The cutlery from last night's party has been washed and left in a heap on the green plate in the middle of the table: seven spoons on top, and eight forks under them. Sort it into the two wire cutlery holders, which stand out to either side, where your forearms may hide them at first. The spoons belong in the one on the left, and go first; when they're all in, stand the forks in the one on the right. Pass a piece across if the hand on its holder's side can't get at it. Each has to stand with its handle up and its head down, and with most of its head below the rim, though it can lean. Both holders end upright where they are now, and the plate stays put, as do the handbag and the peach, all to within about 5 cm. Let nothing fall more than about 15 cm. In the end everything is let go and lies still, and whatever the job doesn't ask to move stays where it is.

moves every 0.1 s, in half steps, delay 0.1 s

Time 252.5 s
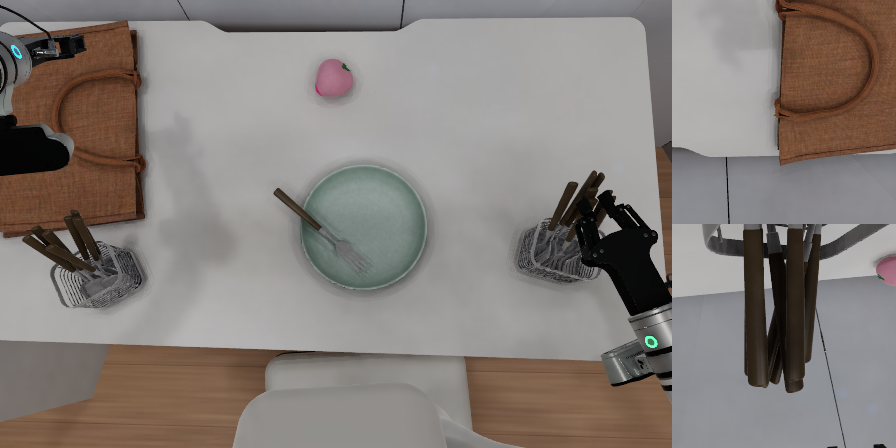C578 R570658290467511594406485468026e569631172 L402648341480579558402483489061e392563250

R498490498e513486489
R500504498
hold
hold
R472512500496496504513
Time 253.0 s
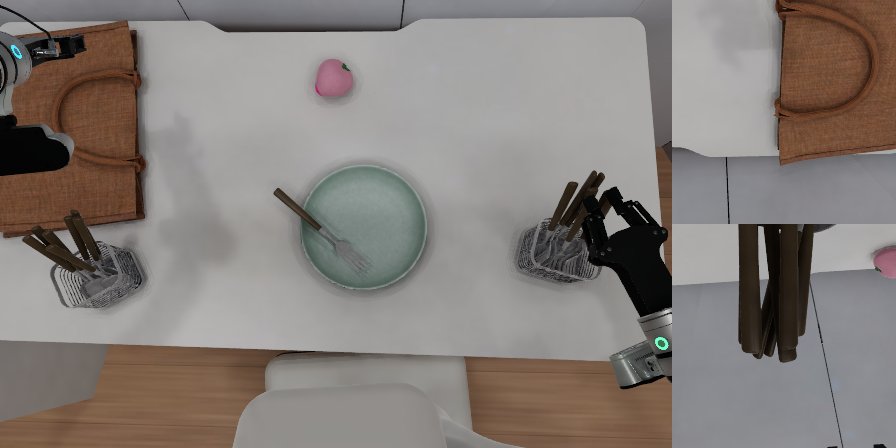C578 R570655289466511593406486468026e571628169 L402648341480579558402483489061e392563250

R444522503492494508513
R450516503494494506508
R452514505494494506500
R442522507490492507500
R430522506491490510500
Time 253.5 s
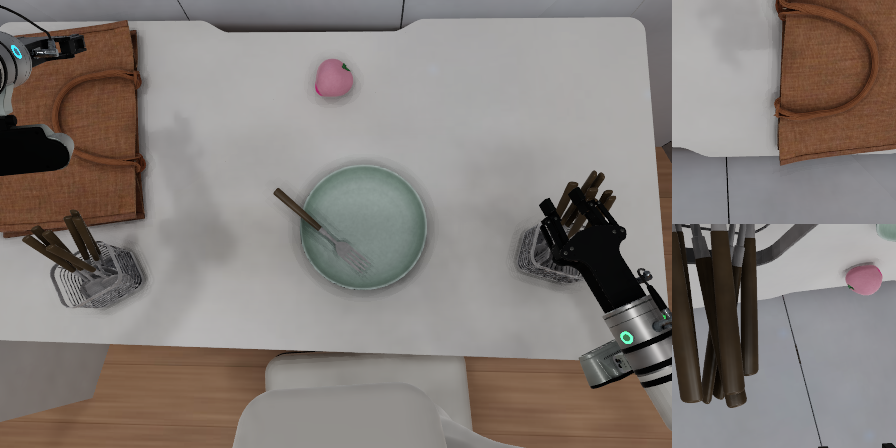C578 R558660290461516591409479464038e570628170 L402648341480579558402483489061e392563250

R458512504496494506500
R458512506494492506500e522500507
R442520507490488507500e533502512
R428524504487486509500
R458514504492492504500
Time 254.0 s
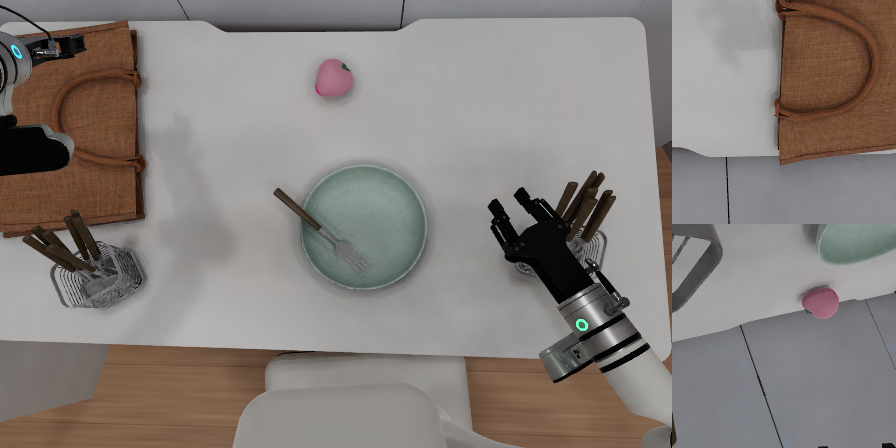C578 R544666291452520585414468459038e574629172 L402648341480579558402483489061e392563250

R458512504492490504500
R442520503488486507500
R428522502488482507500
R458514502492490504500
R458514502492488502500
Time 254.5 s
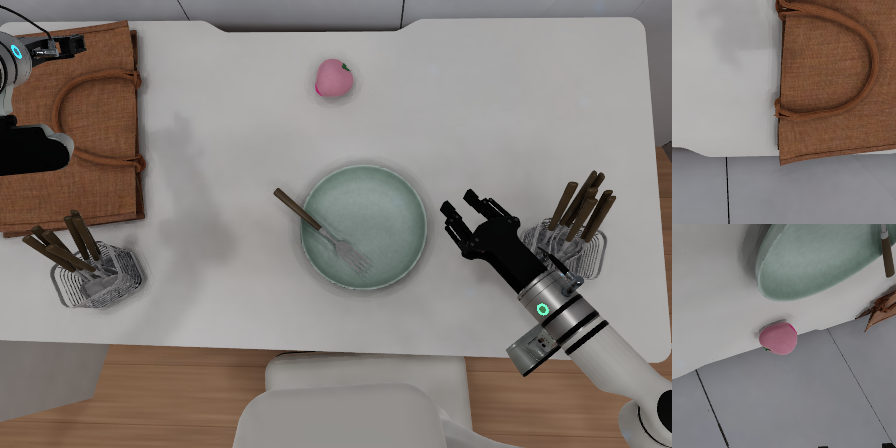C578 R530670292442525578421459455038e582631179 L402648341480579558402483489061e392563250

R442520501486482503500
R434522500486480505500
R436524498486480501500
R434526498482478499500
R446518499488478497500
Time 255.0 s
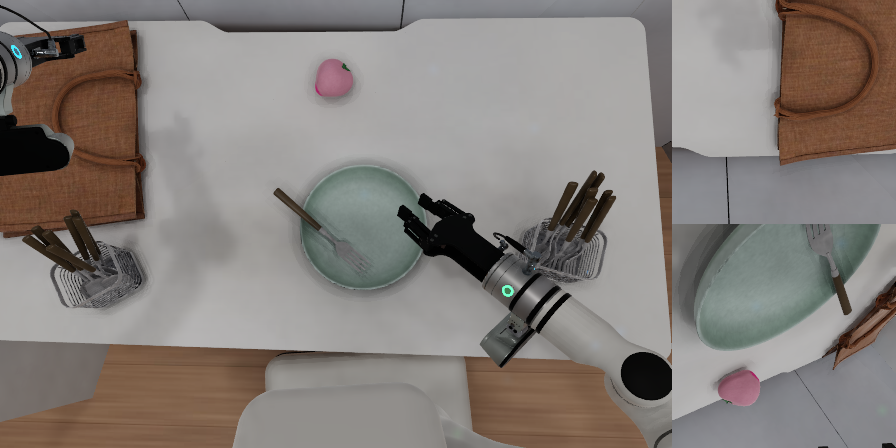C578 R515676292431533564430447451038e592633192 L402648341480579558402483489061e392563250

R446520499488476491500e531498590
R438528496482476491500
R450514499492478492500
R452518503493480486500
R440526505487476479500
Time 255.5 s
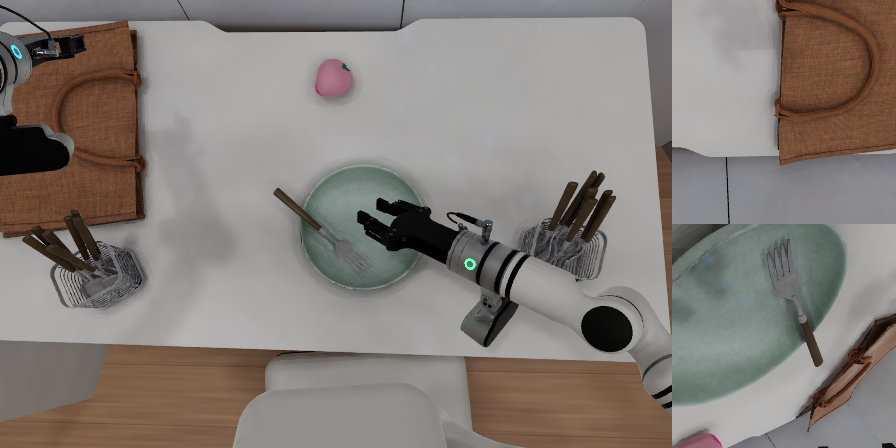C578 R501682291423545545436444447038e597633215 L402648341480579558402483489061e392563250

R454510503495482488500e484500571
R459508512501486484500e474502565
R453522513498482472500
R439510522504482468500
R440506525510486467500
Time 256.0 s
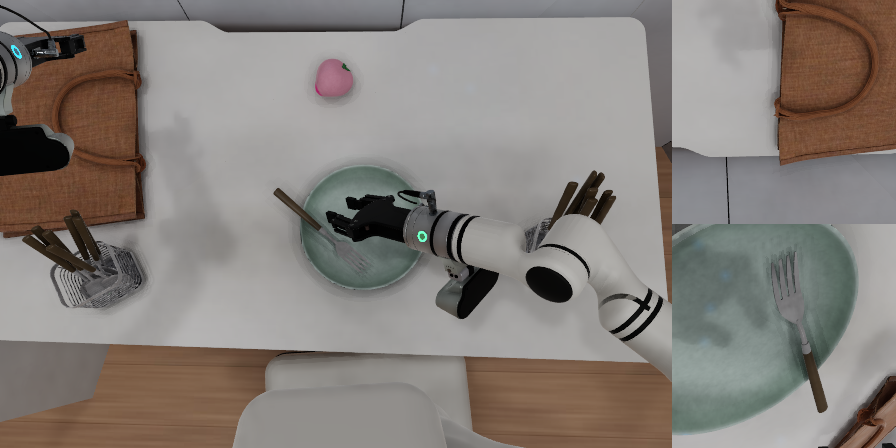C578 R490688294428563531434455440038e589634235 L402648341480579558402483489061e392563250

R443504519514486467500
R449502515516488471500
R463502508511492483500
R470506500509494486500
R476510503511494485500e466484532
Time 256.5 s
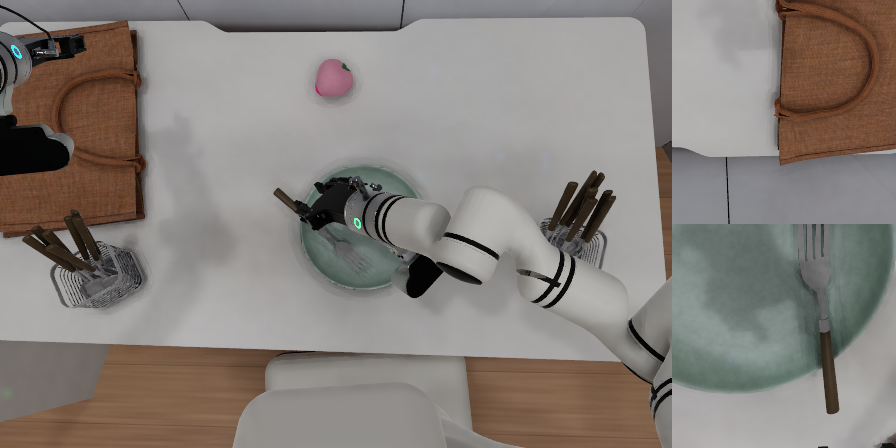C578 R479690299443575533431479431038e573633249 L402648341480579558402483489061e392563250

R472506498511492485500e468480536
R480502503511494487500
R484504499509496490500
R484506495508494492500
R486508495509496490500e481482523
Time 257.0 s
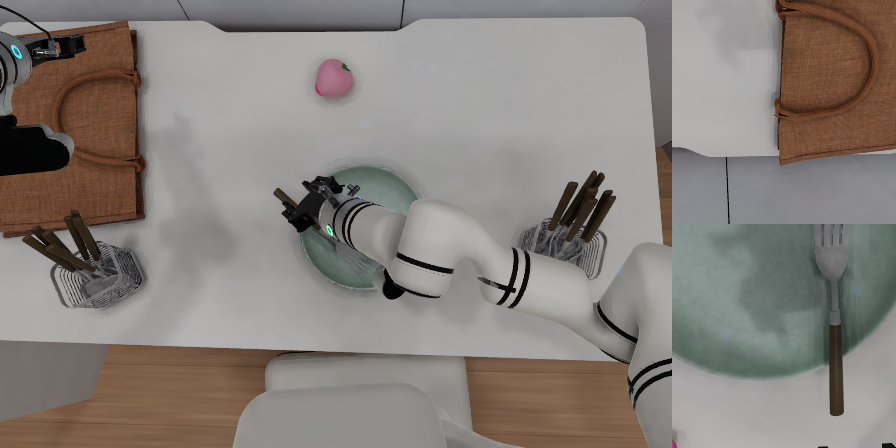C578 R475691299450578538433493426038e565631254 L402648341480579558402483489061e392563250

R484508495507496490500e478478527
R488504501509494490500
R496502502504498496500
R496500496
hold
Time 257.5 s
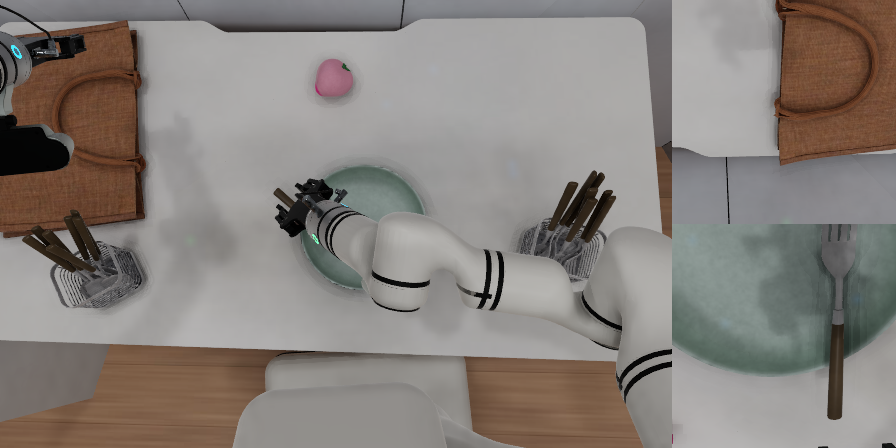C578 R472693299454579540434500424038e561629257 L402648341480579558402483489061e392563250

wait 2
R494526504
R489554509
R487570511
R483570511e472494506
R488546505e479486515
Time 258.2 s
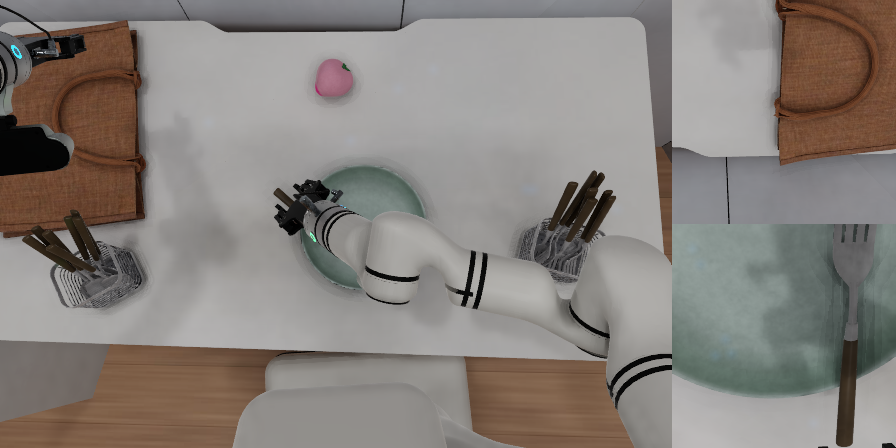C578 R470703301453579540434500425038e558630256 L402648341480579558402483489061e392563250

R489528511
R483528513
R483530511
R482526507e469486510
R490514503500500500461e481486511
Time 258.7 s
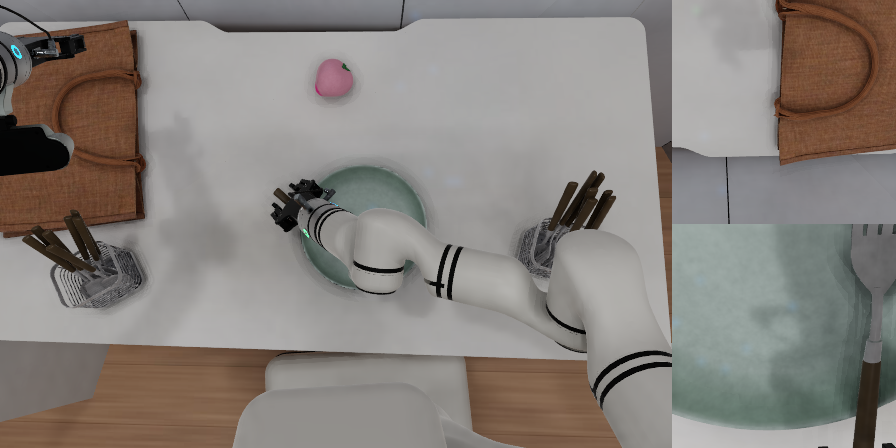C578 R467712304454579540434500425038e552629257 L402648341480579558402483489061e392563250

R496502504502498498461
R500500500500500500475
R498500498500500500487
R498500498500500500487
R500500500500500500487
R500488500
R500474500
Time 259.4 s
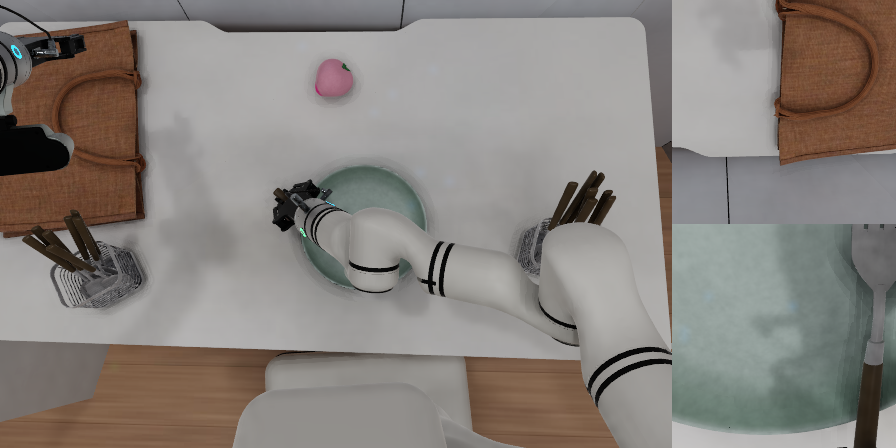C578 R466713304454579540435500424013e551627259 L402648341480579558402483489061e392563250

R500456502
R500444504
R500434504e512454539
R502430506e510446543
R504456508
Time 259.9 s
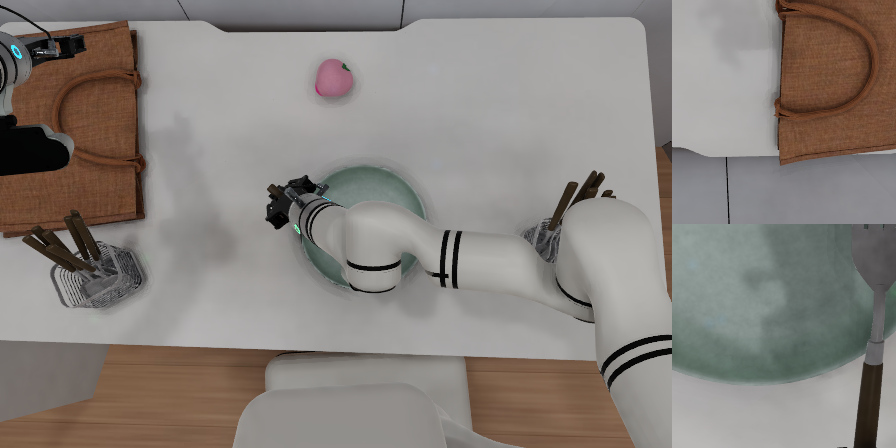C578 R465700303454579539434499425013e553622264 L402648341480579558402483489061e392563250

R502486508
hold
hold
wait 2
R524478503508504504508
R550456507513508511500
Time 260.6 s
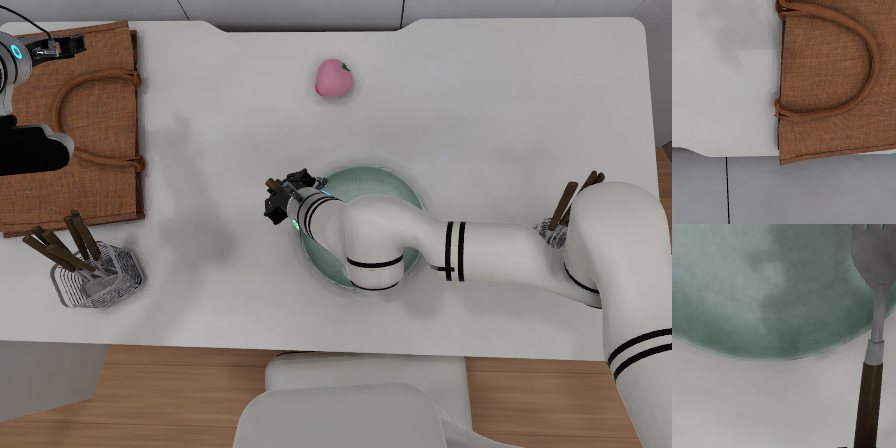C578 R466696304453578541434500425013e556619266 L402648341480579558402483489061e392563250

R578444509519512513500
R589436513523516515500
R592434509525516515500
R590432511527518516500
R588432509527518516500e580518441
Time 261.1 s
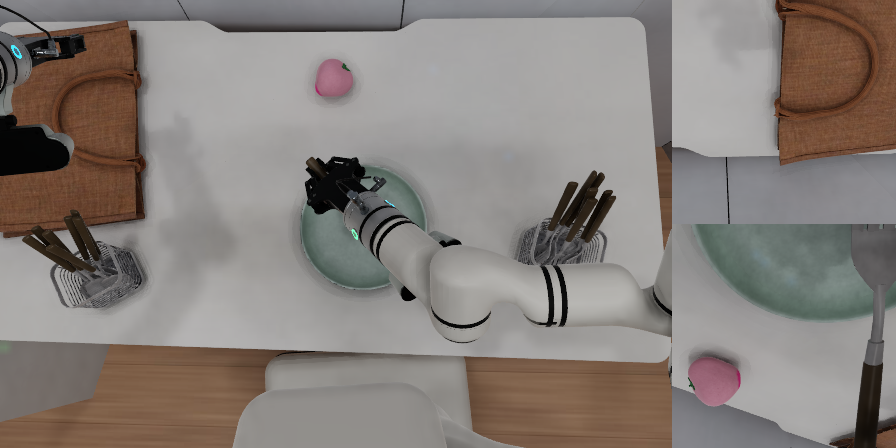C578 R485678308450560562425506434014e577624257 L402648341480579558402483489061e392563250

R586434507527518516500e572516434
R586434505527520514500
R584436501525522515500
R580436497525520515500
R578438495525520513500
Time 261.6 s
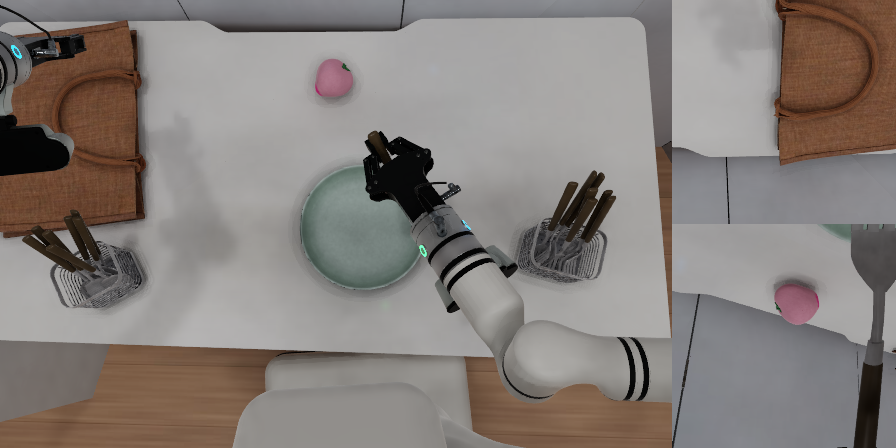C578 R506659310456533583414509450014e594629238 L402648341480579558402483489061e392563250

R579438489525522513500e526516393
R581438485525522513500e518512389
R585442481523524515500
R587440479525526513500
R590446473521526511500
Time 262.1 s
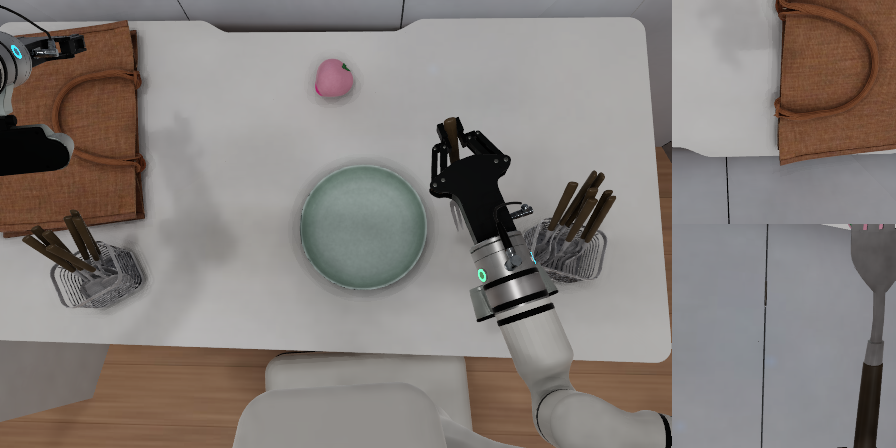C578 R526640307471504596405506471014e600631214 L402648341480579558402483489061e392563250

R594448469519526511500
R582460471516522509500e500486426
R570472474510520505500e494488430
R568478476508520504500
R543482484506512504500
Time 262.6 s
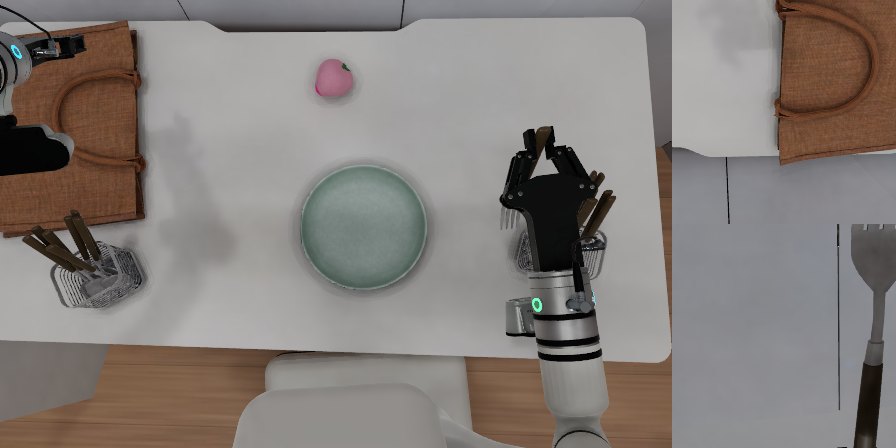C578 R547628300491488599400501491014e600628197 L402648341480579558402483489061e392563250

R543490484504510502500
R557486477504514504500e499480454
R570486474504518502500e495478448
R545492483502512500500
R545496485500512500500
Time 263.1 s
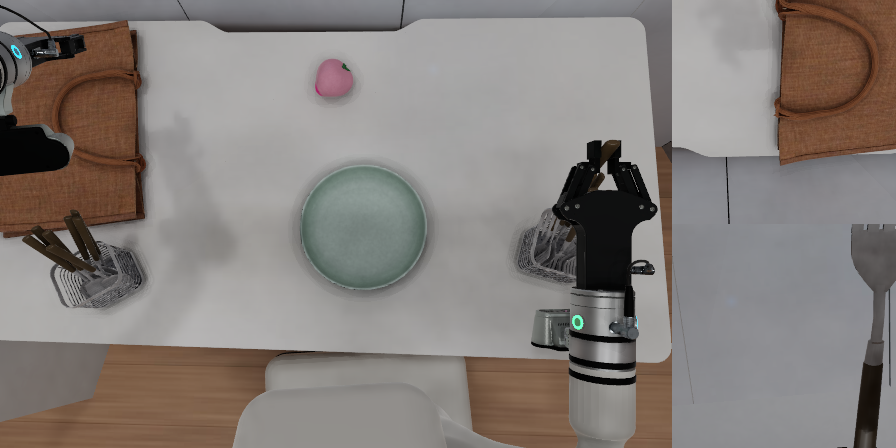C578 R560625295504484599400498503014e600624188 L402648341480579558402483489061e392563250

R561496482500516502500
R573498478500518500500
R545498487500510500500
R537518488498508498500e493490480
R545538487498510500500e489496479
